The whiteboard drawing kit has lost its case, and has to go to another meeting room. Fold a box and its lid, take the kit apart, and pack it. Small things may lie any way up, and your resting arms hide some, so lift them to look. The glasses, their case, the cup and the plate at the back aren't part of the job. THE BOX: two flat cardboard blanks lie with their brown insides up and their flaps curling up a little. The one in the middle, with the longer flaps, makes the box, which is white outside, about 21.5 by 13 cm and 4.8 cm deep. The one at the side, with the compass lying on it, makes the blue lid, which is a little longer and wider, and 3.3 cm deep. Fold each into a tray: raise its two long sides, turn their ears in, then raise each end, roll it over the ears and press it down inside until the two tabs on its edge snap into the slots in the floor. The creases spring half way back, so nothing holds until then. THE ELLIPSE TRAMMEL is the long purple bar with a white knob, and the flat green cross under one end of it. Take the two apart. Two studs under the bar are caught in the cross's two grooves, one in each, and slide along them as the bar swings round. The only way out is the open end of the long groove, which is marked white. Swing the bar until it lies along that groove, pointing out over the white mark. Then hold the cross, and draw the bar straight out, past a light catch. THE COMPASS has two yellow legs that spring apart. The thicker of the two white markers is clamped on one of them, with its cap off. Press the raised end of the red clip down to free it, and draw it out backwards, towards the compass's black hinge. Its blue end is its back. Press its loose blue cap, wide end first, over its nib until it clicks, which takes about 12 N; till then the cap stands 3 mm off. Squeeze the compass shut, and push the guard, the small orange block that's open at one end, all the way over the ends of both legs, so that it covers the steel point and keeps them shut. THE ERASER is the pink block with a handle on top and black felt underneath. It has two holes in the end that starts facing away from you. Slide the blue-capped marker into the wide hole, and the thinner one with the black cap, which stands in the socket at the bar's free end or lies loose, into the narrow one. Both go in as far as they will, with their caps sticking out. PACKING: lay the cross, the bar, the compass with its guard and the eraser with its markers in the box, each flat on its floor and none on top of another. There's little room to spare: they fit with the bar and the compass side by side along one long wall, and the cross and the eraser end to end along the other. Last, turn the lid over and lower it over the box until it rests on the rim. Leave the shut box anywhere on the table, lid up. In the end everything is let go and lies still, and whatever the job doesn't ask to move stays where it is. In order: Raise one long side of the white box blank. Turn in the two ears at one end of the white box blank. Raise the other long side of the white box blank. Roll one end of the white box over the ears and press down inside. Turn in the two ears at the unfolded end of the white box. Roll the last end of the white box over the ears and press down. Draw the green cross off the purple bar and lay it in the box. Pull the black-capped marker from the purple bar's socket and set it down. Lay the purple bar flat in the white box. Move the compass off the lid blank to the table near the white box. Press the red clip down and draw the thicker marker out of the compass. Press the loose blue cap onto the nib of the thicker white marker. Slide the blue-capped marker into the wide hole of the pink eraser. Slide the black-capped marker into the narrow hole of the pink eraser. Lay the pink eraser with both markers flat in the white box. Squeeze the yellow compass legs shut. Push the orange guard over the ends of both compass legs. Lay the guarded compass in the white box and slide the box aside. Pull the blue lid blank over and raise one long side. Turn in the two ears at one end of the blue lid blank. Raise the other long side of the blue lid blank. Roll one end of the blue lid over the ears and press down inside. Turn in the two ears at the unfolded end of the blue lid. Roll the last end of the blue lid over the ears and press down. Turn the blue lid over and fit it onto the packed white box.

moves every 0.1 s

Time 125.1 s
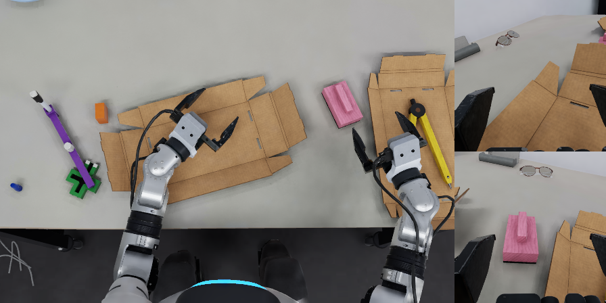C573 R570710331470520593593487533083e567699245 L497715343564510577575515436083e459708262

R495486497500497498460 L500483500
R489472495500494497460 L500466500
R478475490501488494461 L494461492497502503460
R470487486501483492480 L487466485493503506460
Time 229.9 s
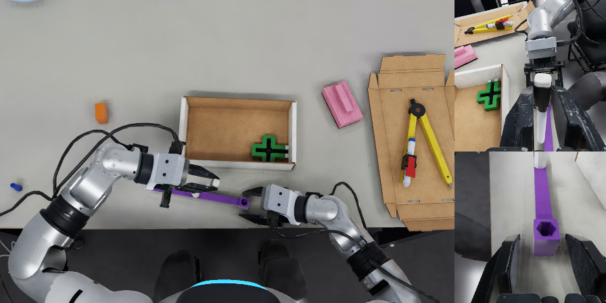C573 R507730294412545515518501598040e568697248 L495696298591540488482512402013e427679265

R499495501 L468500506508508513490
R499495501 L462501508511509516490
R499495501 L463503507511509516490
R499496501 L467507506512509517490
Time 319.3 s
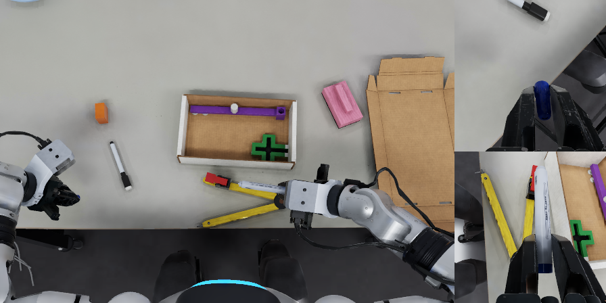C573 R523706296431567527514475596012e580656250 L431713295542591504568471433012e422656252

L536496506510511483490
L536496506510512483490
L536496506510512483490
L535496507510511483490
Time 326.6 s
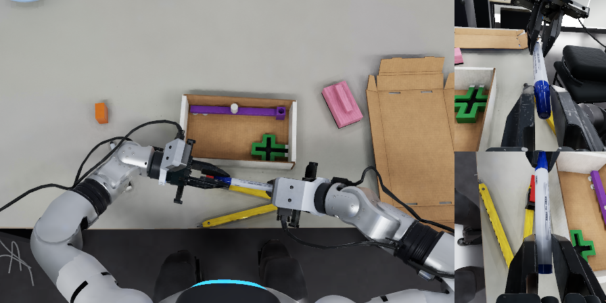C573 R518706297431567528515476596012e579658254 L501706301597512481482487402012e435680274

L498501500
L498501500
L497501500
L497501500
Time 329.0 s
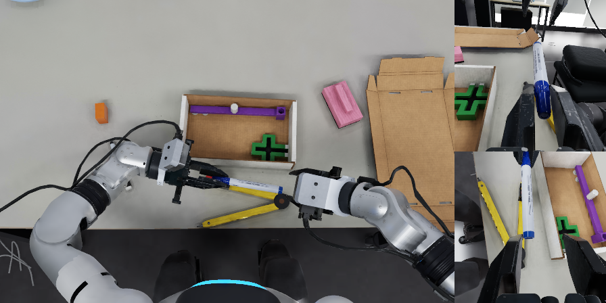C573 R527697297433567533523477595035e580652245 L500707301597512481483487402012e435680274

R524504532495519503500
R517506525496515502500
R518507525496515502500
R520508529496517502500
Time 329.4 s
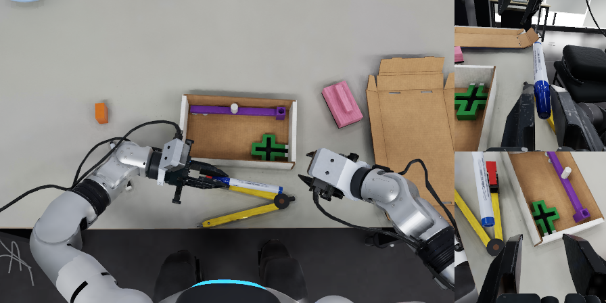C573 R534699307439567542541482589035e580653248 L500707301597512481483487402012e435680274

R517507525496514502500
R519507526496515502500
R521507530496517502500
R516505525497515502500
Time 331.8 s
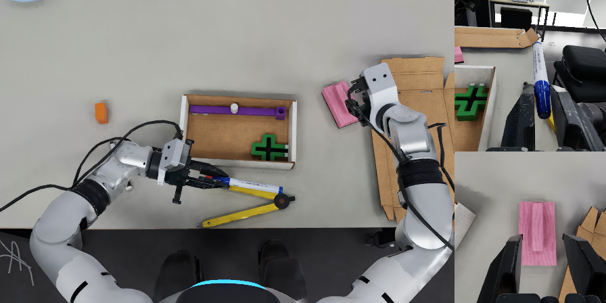C573 R562712343475574562593501537035e569665273 L500707301597512481483487402012e435680274

R501496504
R499495503
R498495503
R498495503
R498495503
R497495503
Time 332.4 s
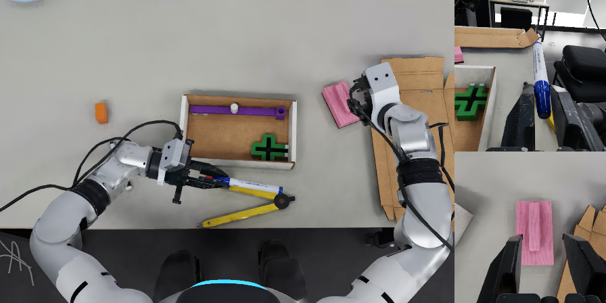C573 R563712344475574562593501536035e568665273 L500707301597512481483487402012e435680274

R497495503
R498497502
R498497501
R499497501
R499497501
R499497501
R499497501
R499497501
R500497501
R500497501
R500497501
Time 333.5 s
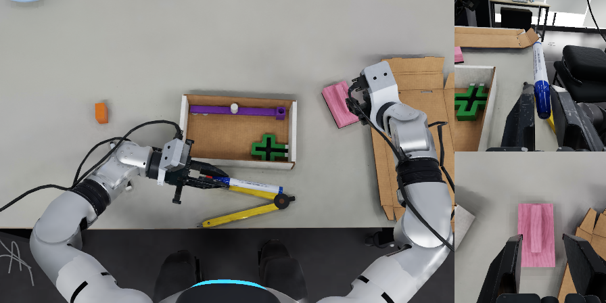C573 R562711344475574562593501537035e568665273 L500707301597512481483487402012e435680274

R500497501
R500498501
hold
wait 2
R497508504500501500500
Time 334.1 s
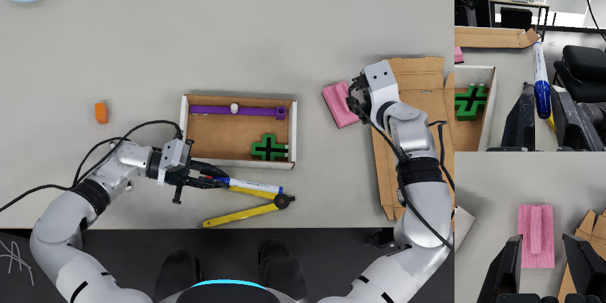C573 R562711344475574563593500537035e568665273 L500707301597512481483487402012e435680274

R495517507
R495522509
R498521508501502499500
R500516506
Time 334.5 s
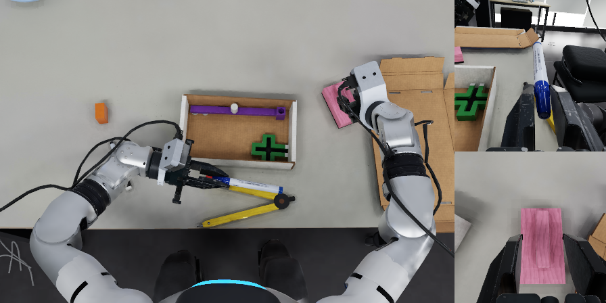C573 R559718347475573563593501536035e564669276 L500707301597512481483487402012e435680274

R501514504
R502513503
R502510501
R502509500
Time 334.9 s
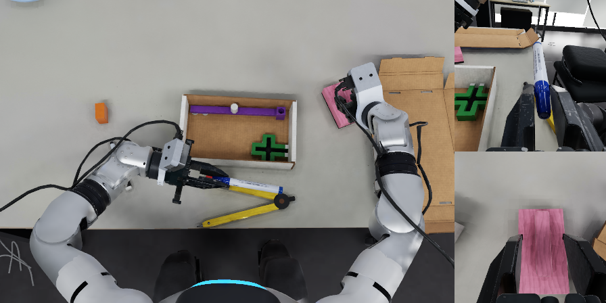C573 R559721348476573564594500535035e561671278 L500707301597512481483487402012e435680274

R501510499
R501509500
R501509500
R502510500
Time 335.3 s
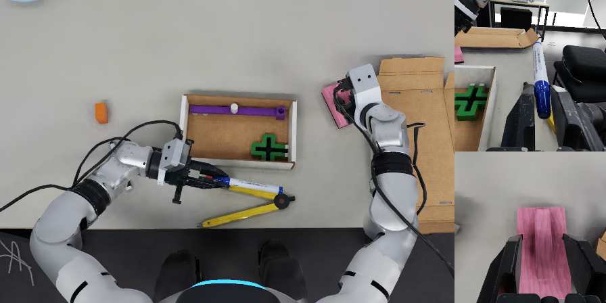C573 R559723349476573564594500535035e560673279 L500707301597512481483487402012e435680274

R502509499
R503506499499500499465
R502504498499500499465
R503503499499501499480
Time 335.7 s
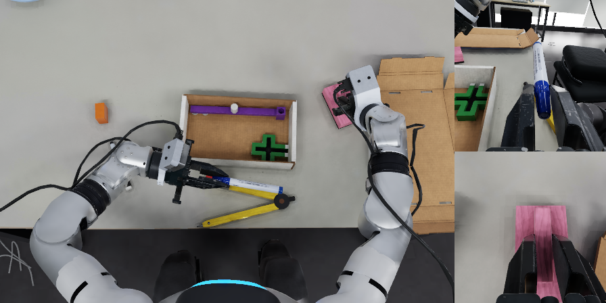C573 R559724349476573564594500535014e558674279 L500707301597512481483487402012e435680274

R500503499499500499487
R500503499499500499487
R500503498499499499487
R500503498
R500503498
R501503499
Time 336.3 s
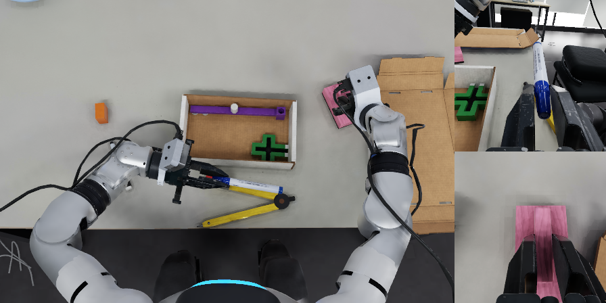C573 R559724349476573564594500535014e558674279 L500707301597512481483487402012e435680274

R501503499
R501502499
R500503498
R500503498
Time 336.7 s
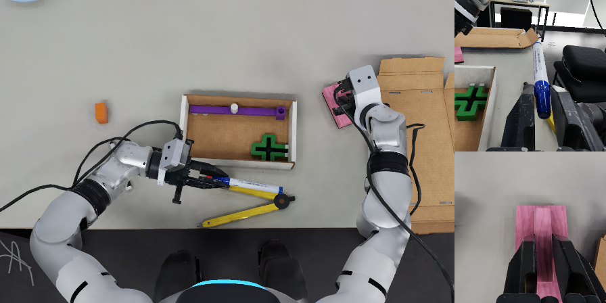C573 R559724349476573564594500535014e558674280 L500707301597512481483487402012e435680274

R500503498
R501503498
R501503498
R501503498
R501503498
R501503498
R501503498
R501503498
R501503498
R501503498
R501502498
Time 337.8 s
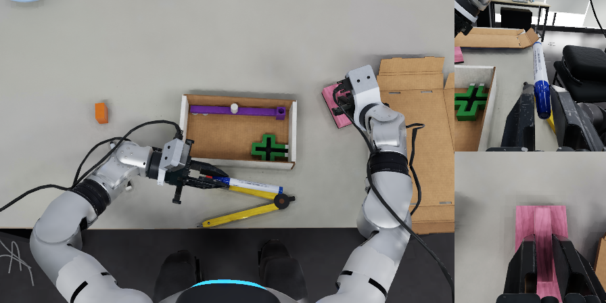C573 R559724349476573564594500535014e558674279 L500707301597512481483487402012e435680274

R501503498
R501503498
R501503499
R501503499
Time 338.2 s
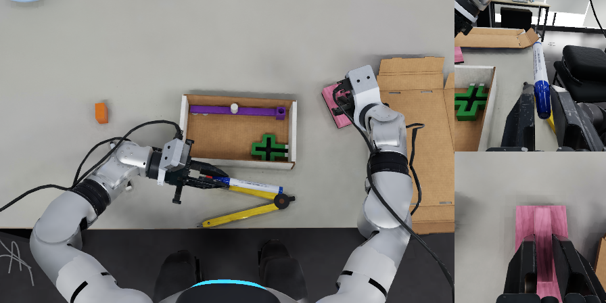C573 R559724349476573564594500535014e558674279 L500707301597512481483487402012e435680274

R501503498
R501503498
R500503498
R501503499
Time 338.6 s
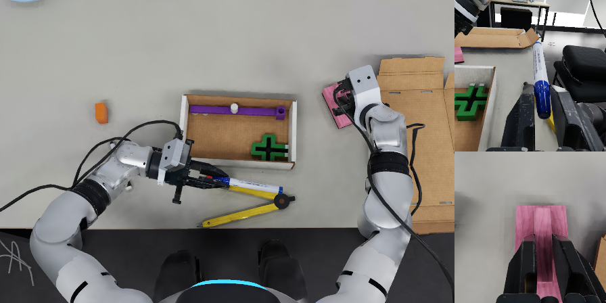C573 R559724349476573564594500535014e558673279 L500707301597512481483487402012e435680274

R500503499
R501488498 L486501505500499501490
R500473497 L471501509501498502490
R496474498 L471500511
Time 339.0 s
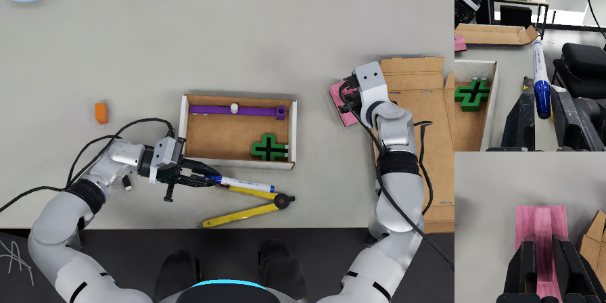C573 R561719348478574564594498534014e562670278 L495707303597514481483487402012e434680273

R485479490500493502490 L469499512501497501490
R484482481500488501490 L466500512500497501490
R485484482500488501490 L470500511500497501490
R477491478499484501490 L482500507
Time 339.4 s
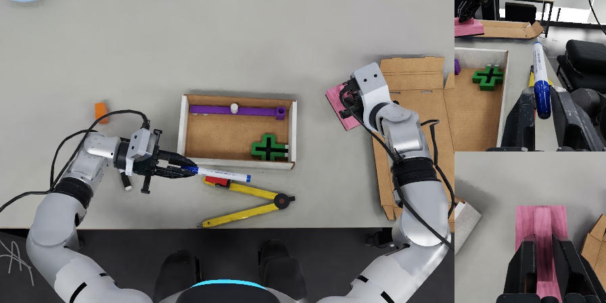C573 R558713343471574560590499545014e569665273 L485707307597515484486487402012e434680273

R477492473500481501490 L493500502
R477490467500478501490 L498500501
R474493465500476501490
R474492465500476500490
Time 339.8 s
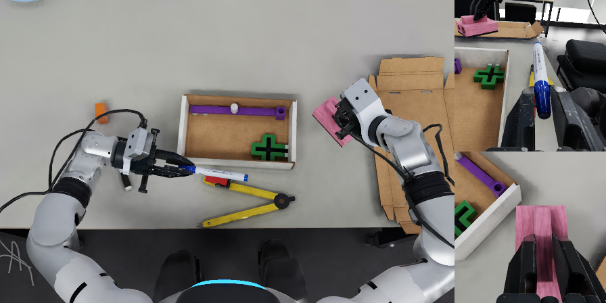C573 R551709332456574551576500565014e574661266 L485707307597515483485487402012e434680273

R475492465500477500490
R476492464500477500490
R476491465500477501490
R476491465500476501490
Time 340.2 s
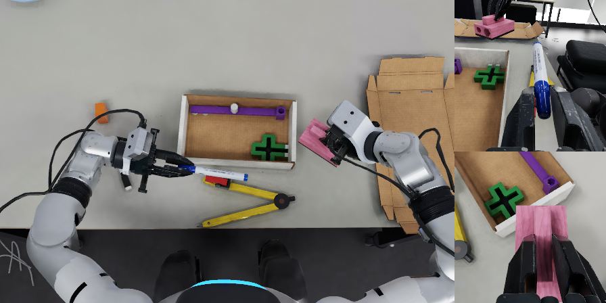C573 R543706320444574537556501583014e577658261 L485707307598515484486487402012e434680273

R477490465501477501490
R477490465501477501490
R478490466501478500490
R484493477501484500490
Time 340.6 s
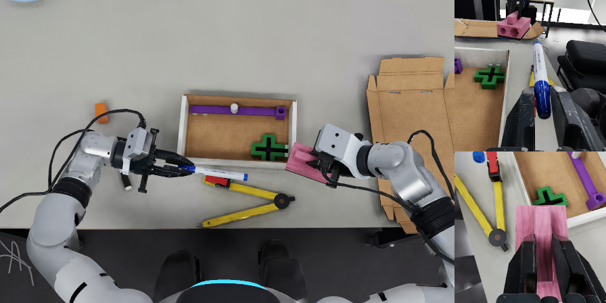C573 R536703308436574521533501594014e578656257 L485707307598515484486487402012e434680273

R487494481501487500490
R488494482500488501490
R489494481500488501490
R490495485501489501490
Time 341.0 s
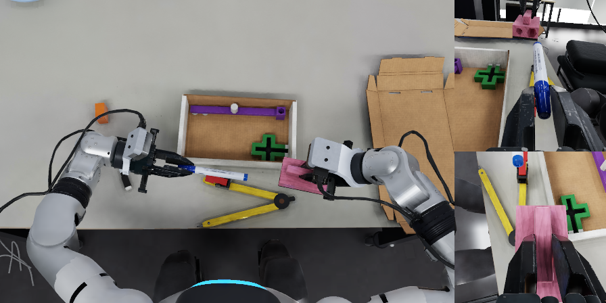C573 R532701302434574512520502598014e578655256 L485707307598515484486487402012e434680273

R490496492501493501490 L504500499
R489497498501497501490 L507500499
R489498500 L508500498
R489499501 L508501498
